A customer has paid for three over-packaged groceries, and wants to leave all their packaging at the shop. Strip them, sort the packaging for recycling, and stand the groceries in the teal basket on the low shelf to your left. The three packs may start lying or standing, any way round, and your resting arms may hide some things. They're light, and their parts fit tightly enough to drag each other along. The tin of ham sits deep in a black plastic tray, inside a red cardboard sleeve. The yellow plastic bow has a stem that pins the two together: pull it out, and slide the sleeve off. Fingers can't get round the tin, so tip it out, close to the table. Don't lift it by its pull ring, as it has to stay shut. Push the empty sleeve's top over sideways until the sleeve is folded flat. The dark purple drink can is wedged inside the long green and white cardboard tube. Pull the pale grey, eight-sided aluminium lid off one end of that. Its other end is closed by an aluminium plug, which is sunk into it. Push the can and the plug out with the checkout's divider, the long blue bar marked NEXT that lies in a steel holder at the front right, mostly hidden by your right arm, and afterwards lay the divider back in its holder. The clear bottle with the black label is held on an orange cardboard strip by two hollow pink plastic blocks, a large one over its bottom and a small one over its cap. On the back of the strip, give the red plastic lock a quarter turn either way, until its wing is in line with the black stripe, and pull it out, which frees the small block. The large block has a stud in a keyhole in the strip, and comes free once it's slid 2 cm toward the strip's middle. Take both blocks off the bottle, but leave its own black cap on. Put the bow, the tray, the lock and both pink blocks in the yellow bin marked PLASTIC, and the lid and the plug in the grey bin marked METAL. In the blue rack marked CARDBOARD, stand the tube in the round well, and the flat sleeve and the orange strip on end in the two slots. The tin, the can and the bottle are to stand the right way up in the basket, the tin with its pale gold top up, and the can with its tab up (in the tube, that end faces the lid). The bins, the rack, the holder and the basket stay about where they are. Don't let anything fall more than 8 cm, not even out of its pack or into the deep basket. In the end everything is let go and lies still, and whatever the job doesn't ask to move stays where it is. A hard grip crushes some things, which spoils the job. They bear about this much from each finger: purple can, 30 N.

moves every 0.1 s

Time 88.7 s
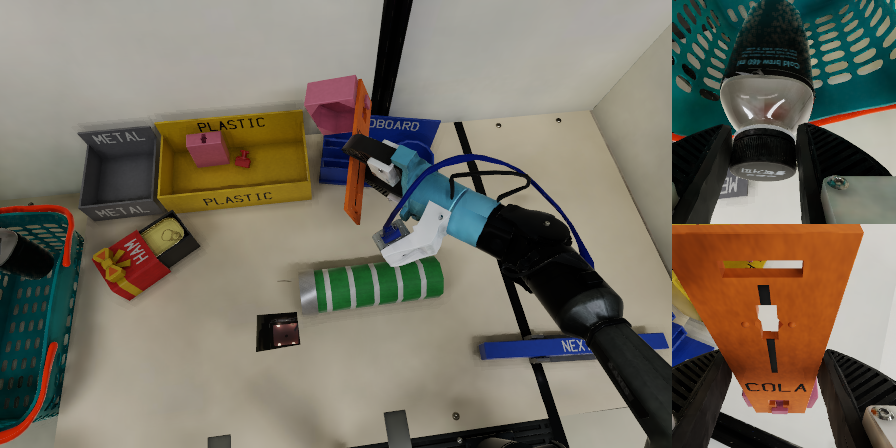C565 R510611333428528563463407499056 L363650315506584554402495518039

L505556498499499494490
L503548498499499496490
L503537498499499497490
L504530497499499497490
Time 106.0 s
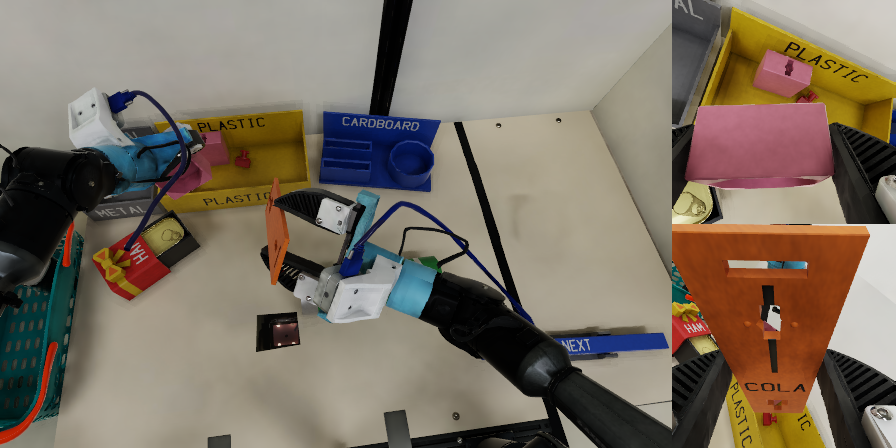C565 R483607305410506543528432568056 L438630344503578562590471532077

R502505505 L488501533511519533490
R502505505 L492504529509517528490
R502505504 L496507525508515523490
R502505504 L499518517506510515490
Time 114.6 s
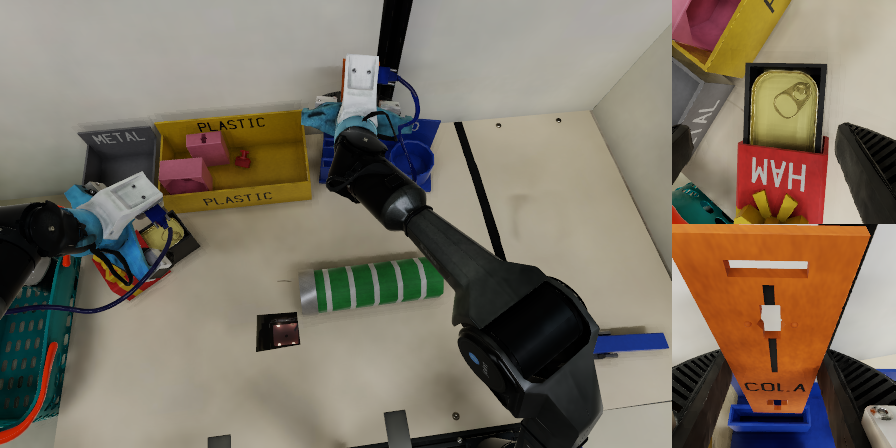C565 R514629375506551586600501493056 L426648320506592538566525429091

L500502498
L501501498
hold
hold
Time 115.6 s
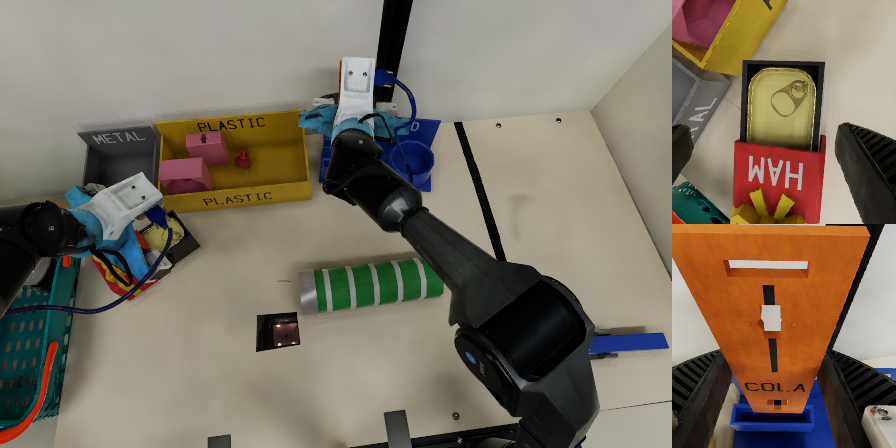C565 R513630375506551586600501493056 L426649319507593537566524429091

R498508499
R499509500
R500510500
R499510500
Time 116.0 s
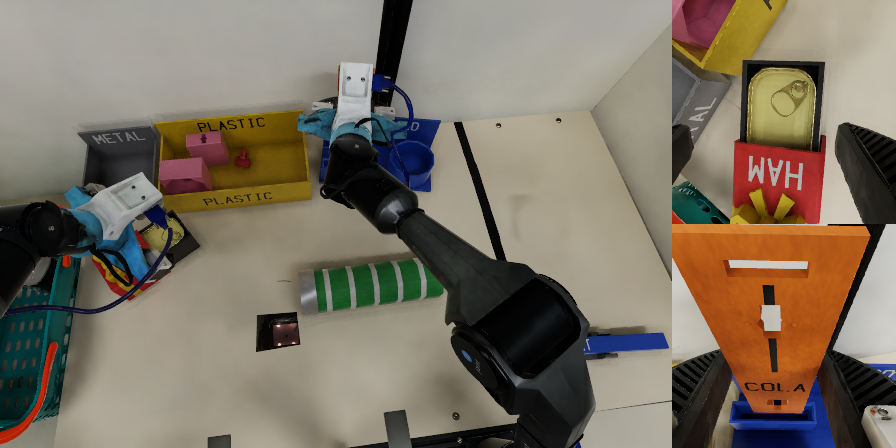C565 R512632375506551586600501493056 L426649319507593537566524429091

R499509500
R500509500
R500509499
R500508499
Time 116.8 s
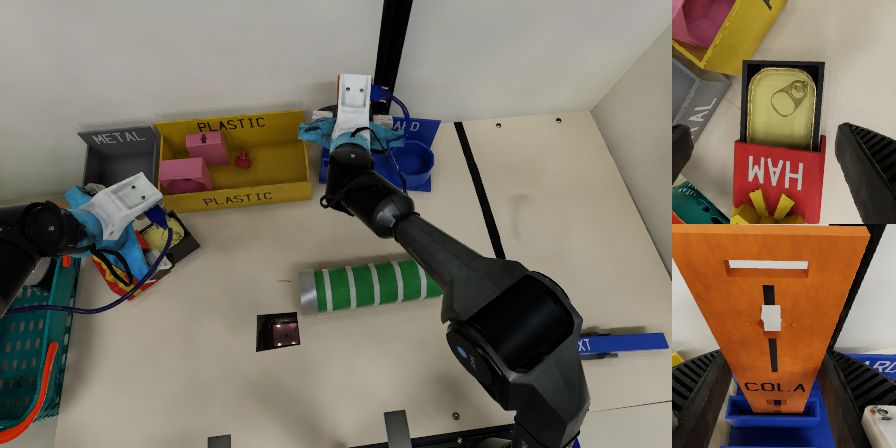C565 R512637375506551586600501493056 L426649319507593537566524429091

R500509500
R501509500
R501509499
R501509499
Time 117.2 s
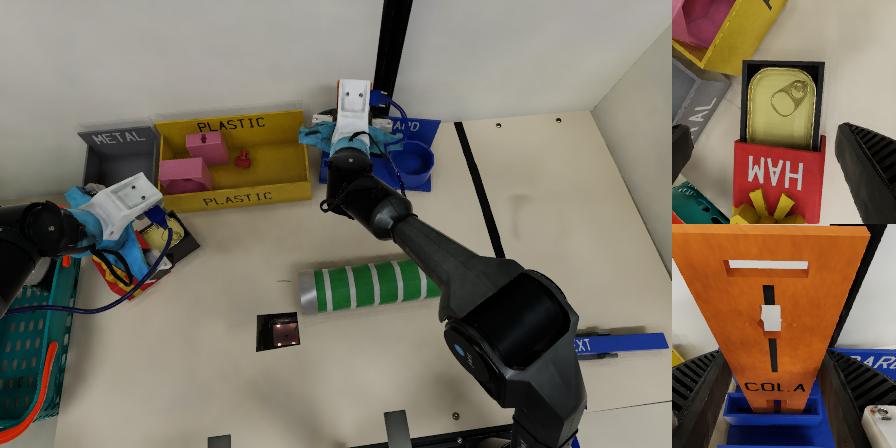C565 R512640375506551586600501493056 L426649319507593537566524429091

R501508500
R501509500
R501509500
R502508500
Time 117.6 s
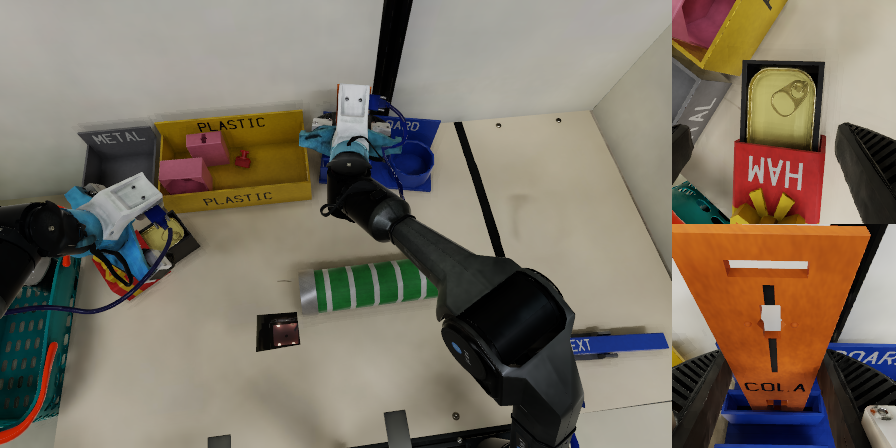C565 R512642375506551586600501493056 L426649319507593537566524429091

R502506500
R501503500
R501503499
R502503499
R502503499
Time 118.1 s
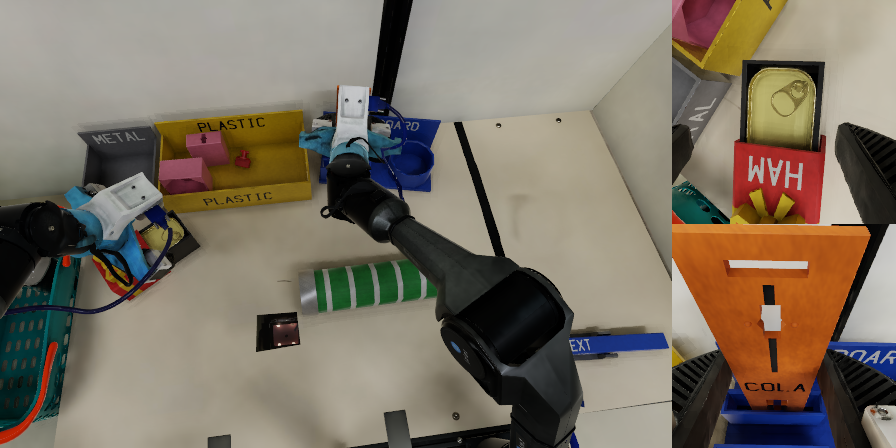C565 R512642375505551586600501493056 L426649319507593537566524429091

R502503499
R502503499
R501503499
R501503499
R501503499
R501503499
R501503499
R501503499
R501502499
R501502499
R500502499
R500502499
R500502499
R500502499
R500502499
R500502499
R500502499
R501502499
R501502499
R500502499
R500502500
R500502500
R501502500499500500523
R500502500499500500523
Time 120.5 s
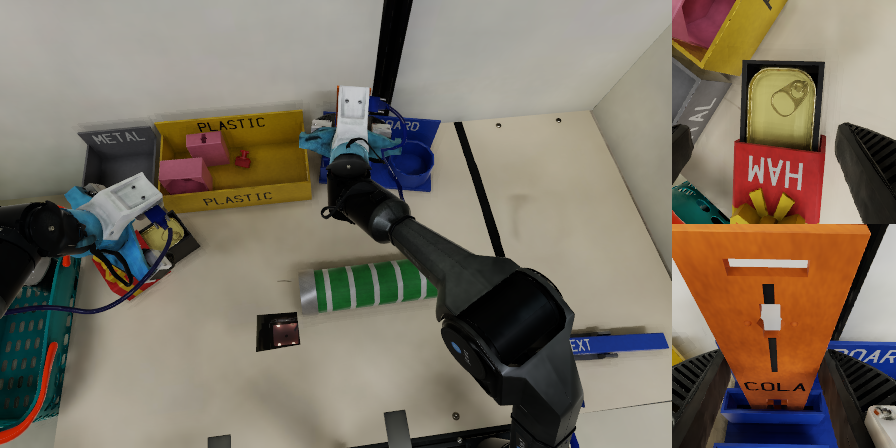C565 R512643375505551586600501493066 L426649319507593537566524429091

R500502500499500500519
hold
R500497502
R500497502
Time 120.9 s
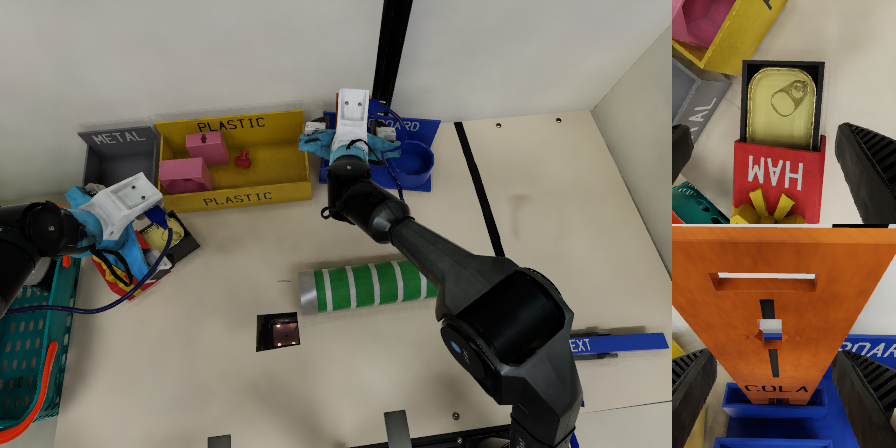C565 R512644374505552585600502494077 L426649319507593537566524429091

R500496502
R500495498 L501506502496501500500
R500493494 L502513504492501499500
R499490491 L503521505488501499500
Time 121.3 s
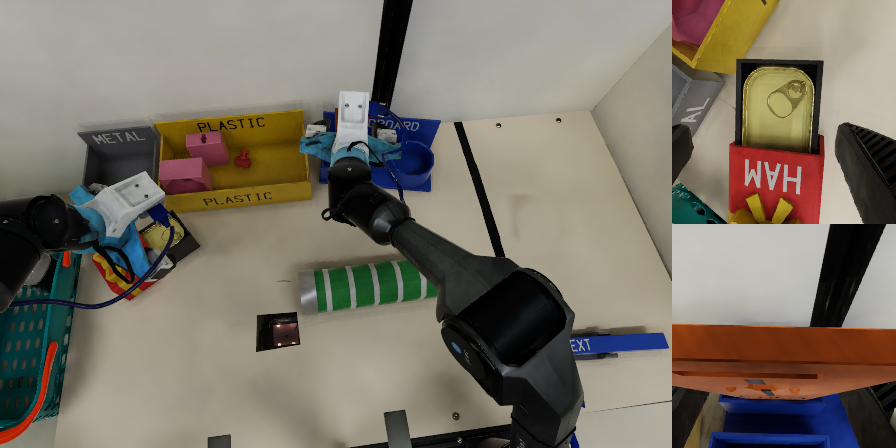C565 R512645373505553585600500494077 L426651320507594532566520427091

R499485489 L503525504487502499500
R499482488 L503527503487501499500
R500482488 L504527503487501499500
R502484490502502501500 L504522503489501499500
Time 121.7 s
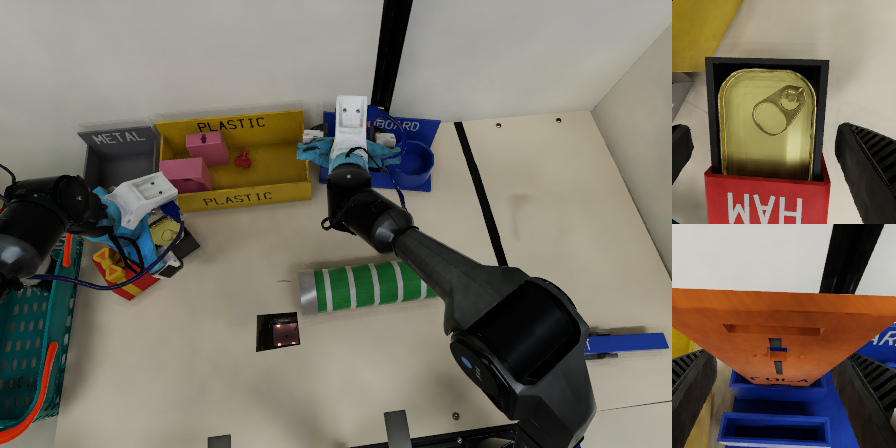C565 R511643369503553585600501496077 L427661321508598517566508425091

R504485492502503501500 L503518502491501499500
R504488495502503501500 L503510502495501500500
R504489498502503501500 L503504502
R504490500 L502500502500501500460
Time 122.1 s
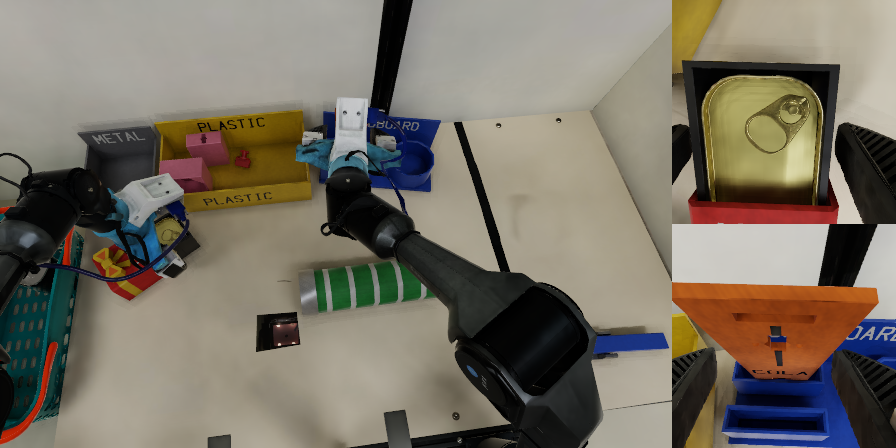C565 R511642367503553585600501495077 L427664321509599511565503424084

R504491501 L502499502500501500460
R504491501 L502499502500501500460
R504491501 L502499502500501500460
R504490501 L502499502500501500460
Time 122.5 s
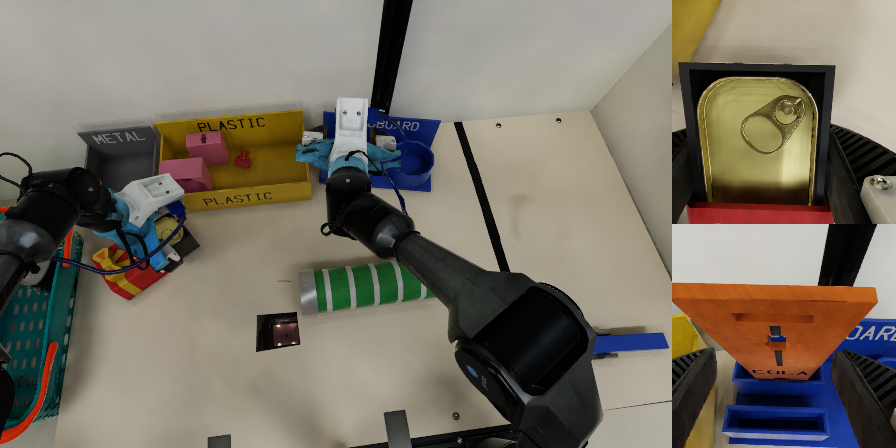C565 R511641367504553585600501495077 L427664321509599511565502424066

R504491501 L501499503501501500460
R503492501 L501489503504501500490
R502492501 L501480503507500501490
R502492501 L501481502507500501490
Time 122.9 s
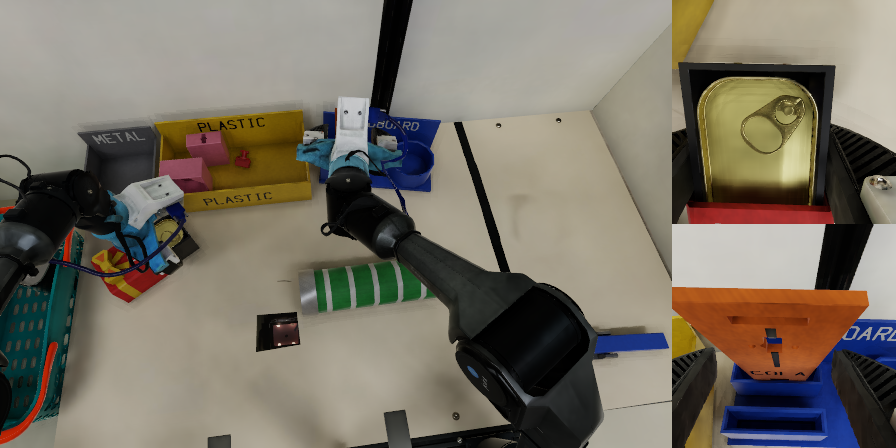C565 R511641367504553585600501494077 L427664319509599511566502425066

R502492501 L501475506509500501490
R502492501 L501471510512501501490
R502492501 L501470510512501501490
R501493501 L501471510511501501490
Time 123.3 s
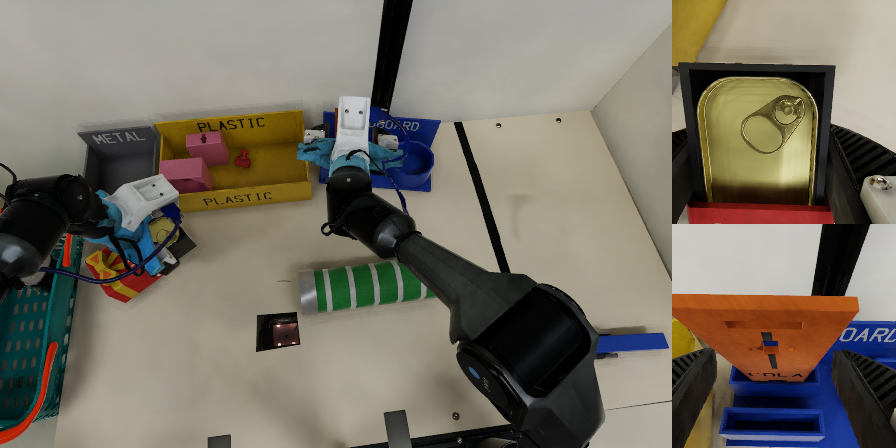C565 R512640367505552585600501494077 L427659319509598516566506425066

R500495501 L501475510510501501490
R499497500 L501477510509501501490
R499497501 L501477510509501501490
R499497501 L501477510510500501490
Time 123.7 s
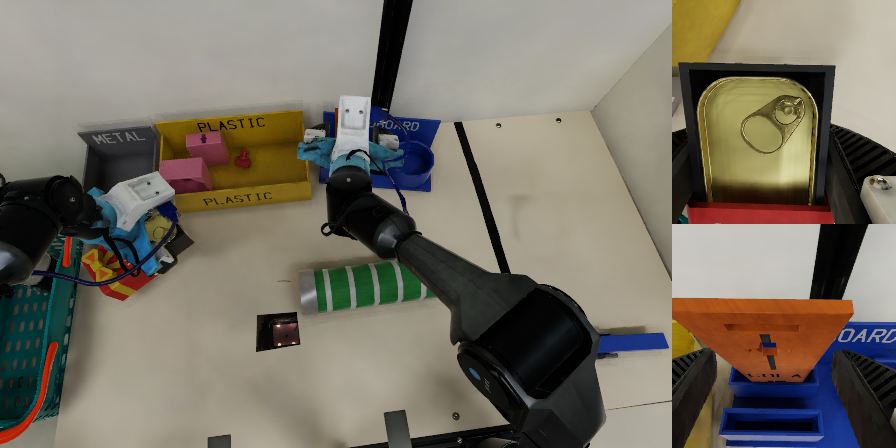C565 R512640367505552585600501493077 L427656319509598520566509426066

R499497501 L501476510510500501490
R499497501 L501478510509500501490
R499497501 L501481510508501501490
R499498501 L501484510507501501490
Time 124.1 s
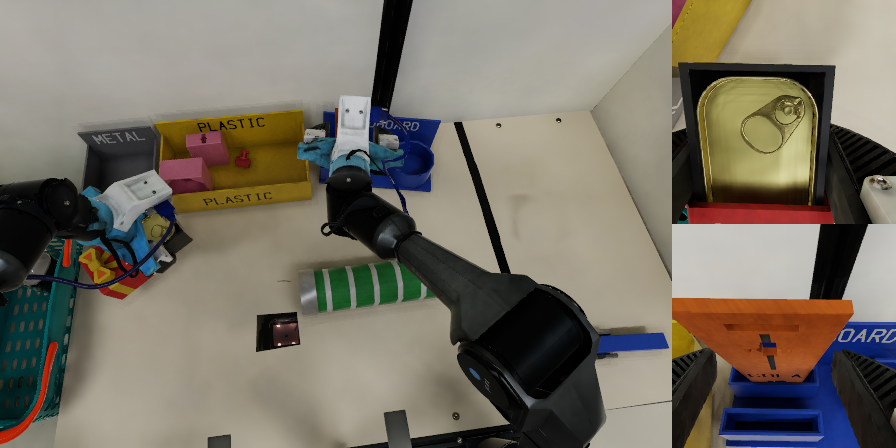C565 R512640367505552585600501493077 L427654319508597522567511426066

R499498501 L501485510506501501490
R499498501 L501485510506501501490
L501485510506501501490
L501485510506501501490
L501485510506501501490
L501485510506501501490
L500486510506501501490
L500488508505501501490
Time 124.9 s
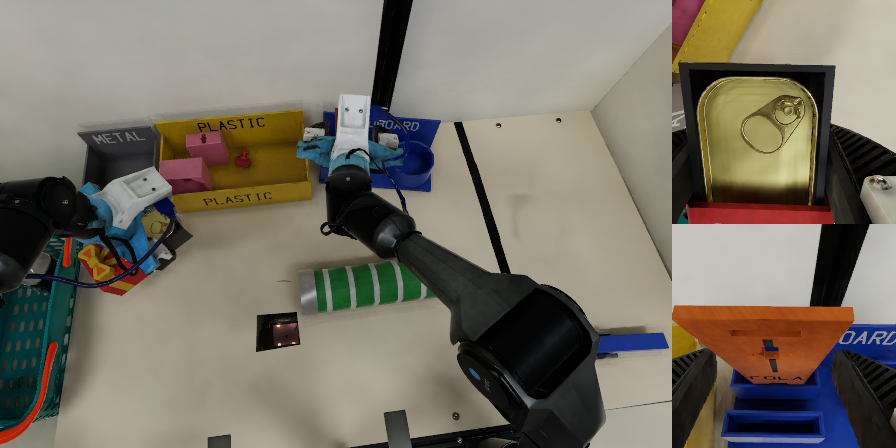C565 R511639367505552586600502493077 L427652320508597525566513426066

L499493506504500500490
L500496503
L500497503
L500498502
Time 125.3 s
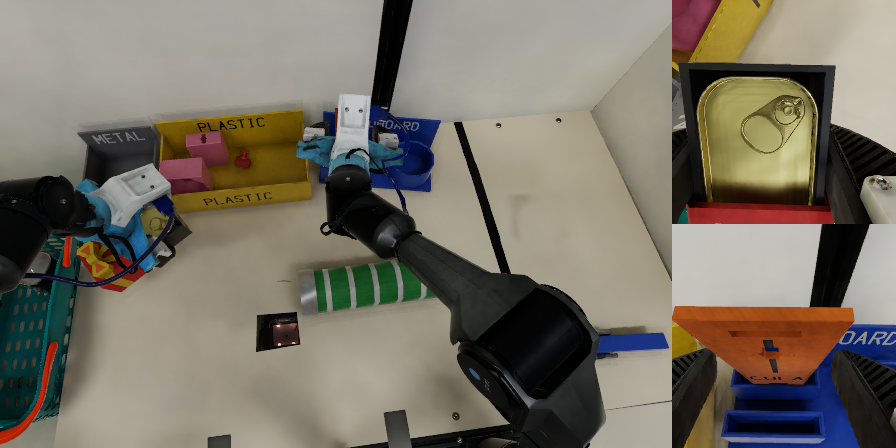C565 R511639367505552586600502493077 L427651321508596527566515427066

hold
hold
L500498501
L500499501
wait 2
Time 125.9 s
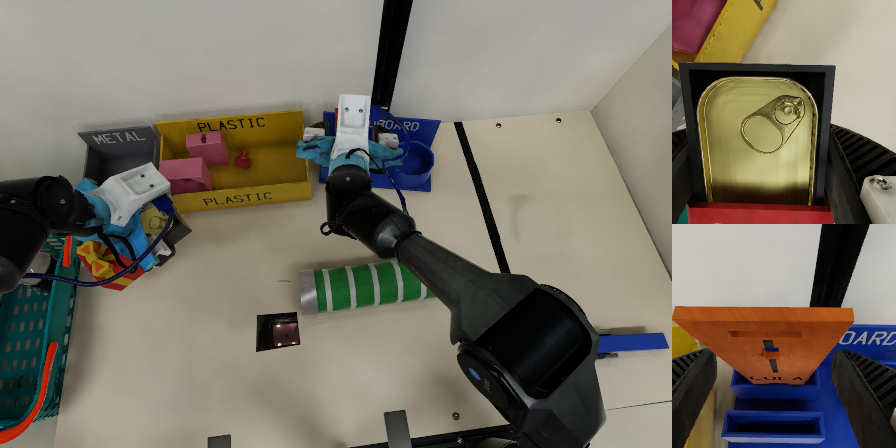C565 R511639367505552586600502493077 L427651321508596528566516427066

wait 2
R491496493500496497500 L500500496499495497490
R482493487500491494500 L500499493499489494490
R468485478502485490500 L499494493500479488490
R459480471503480487500 L498490494501471484490
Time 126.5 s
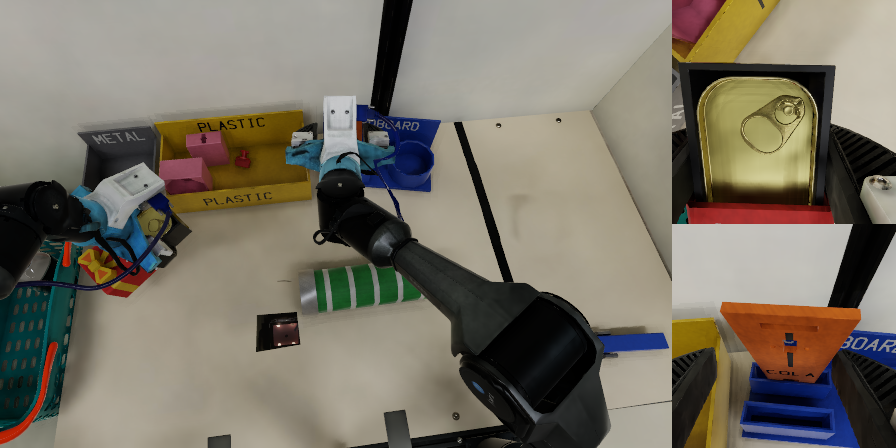C565 R505635364500550587600496503077 L428650319511595529576511436066

R454478466504477485500 L495484498503467482490
R453475464505475484500 L495481501505465481490
R454475463507474484500 L493479503506465480490
R455474462508474484500 L493478505507465480490
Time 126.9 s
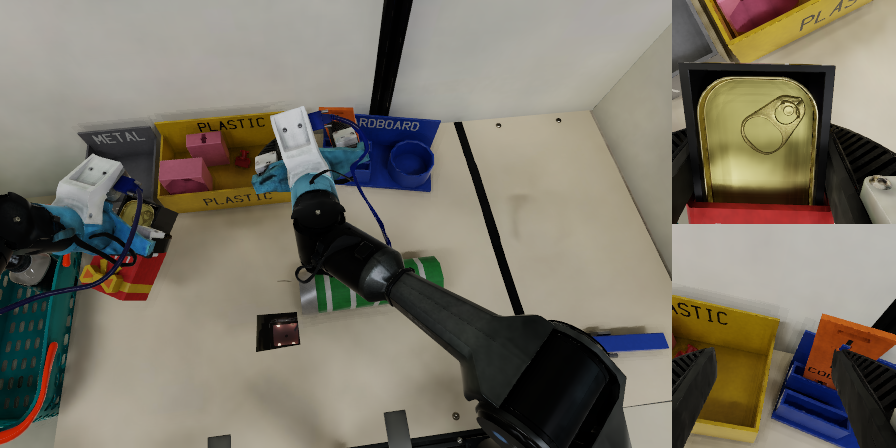C565 R490625352485545588594479526077 L426644318516591539595496469066

R456475460509474484506 L492478506507466479490
R456476458509474483506 L491478507507466479490
R457476455510475483505 L490477506507466478490
R458477452511475483500 L490475506507467477490
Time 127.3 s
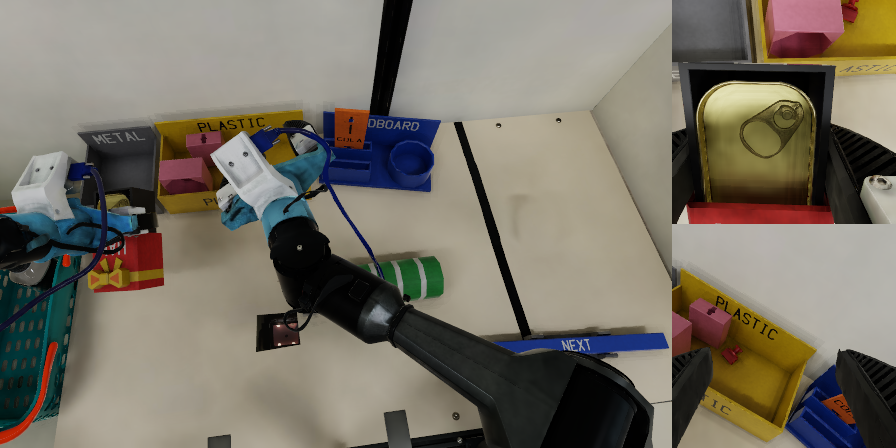C565 R476615339469540586579460547083 L423637319518584551597476505066

R460479449512474484500 L490474505507467476490
R462480448513474484500 L490473505508468476490
R464482446514474484500 L491472504508468475490
R465483444514474484500 L492470504509469474490
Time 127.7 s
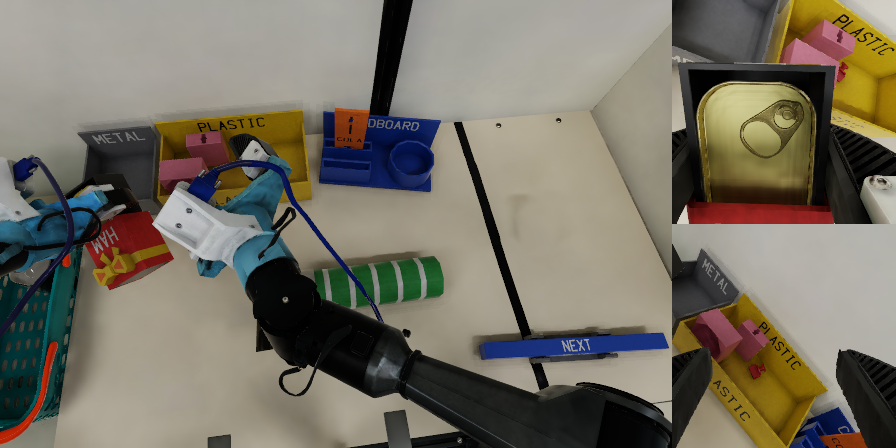C565 R463607322452534581556441558083 L420630319517575563581453534066

R467486442515474484500 L494469502508470472490
R468488440515474485500 L496469501508471470490
R469491441515475486500 L500470499507473469490
R471493443514476487500 L503471498507475468490
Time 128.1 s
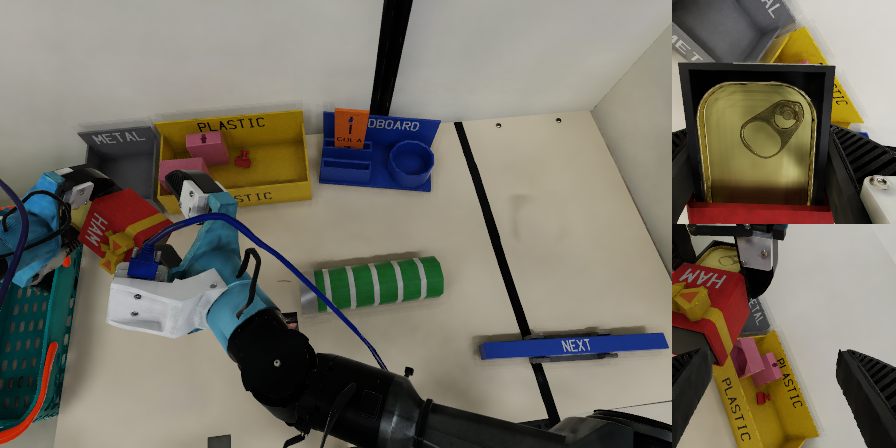C565 R454602306438531572532426559083 L420622319517567573554432550066

R476496455512480490500 L505474497506479471490
R481498465510484492500 L506476497505482473490
R486501477507489495500 L505481498504486479490
R491502486505492496500 L503485499503489483490
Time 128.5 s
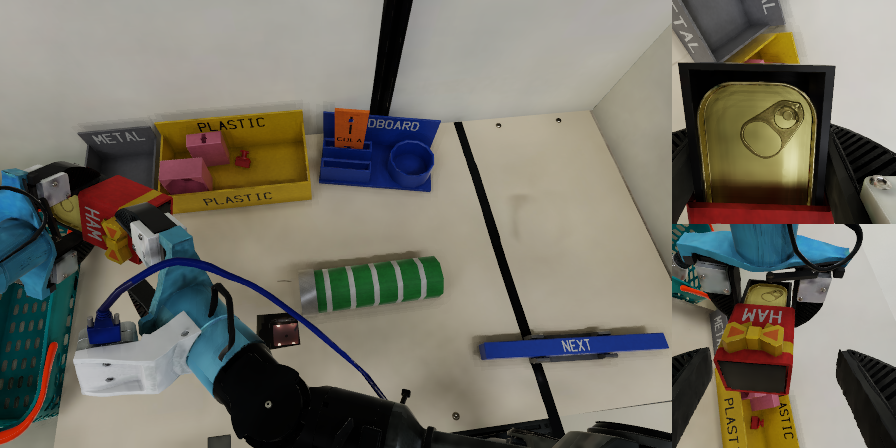C565 R447599293428529563514417554083 L423615316519558579520419555066

R495503492502495498500 L500490501502493489490
R496504494501496498500 L499493503502496494490
R497504495500497499500 L498495503502497496490
R498504496 L498495503501498497490
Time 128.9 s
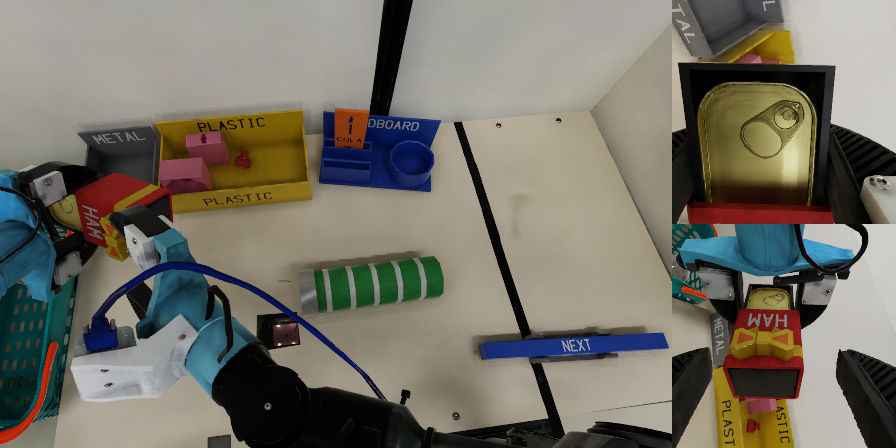C565 R446599293427528562512416553083 L424614316520557580514418555066

R498504496 L498495504501498498490
R498504496 L498494504502498498490
R498504496 L498494504502498498490
R498504496 L498494504502498498490
R498504497 L498494504502498498490
R498504497 L498494504502498498490
R498504496 L497494504502498498490
R498504496 L498494504502498498490
R498504496 L498494504502498498490
R498504496 L498495504
R498504497 L498495504501498498490
R498504497 L498494504
R498504497 L498495503502498498490
R498504496 L497495503
R498504496 L497495504
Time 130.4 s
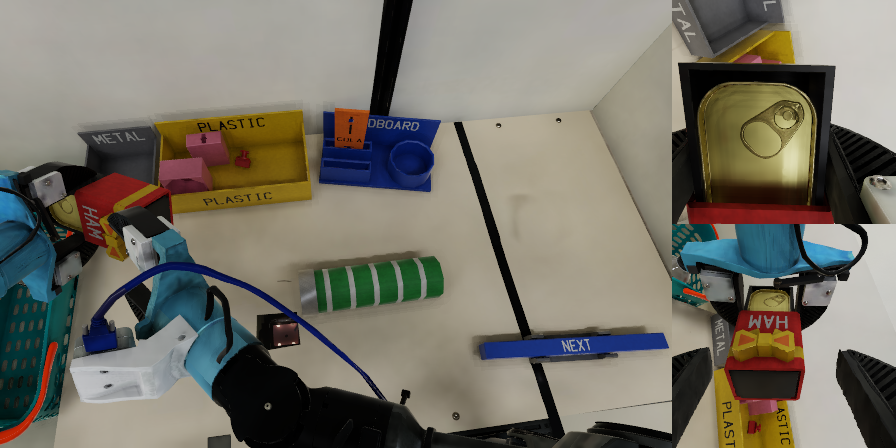C565 R446599292427528562512416553083 L424614316520557580513417555066

R499504497 L498494504
R499504498 L498494504
R499504497 L498494504
R499504497 L498494504
R499504497 L497494504
R500504498 L497494504
R497511504 L497494504
R493517509 L498494504
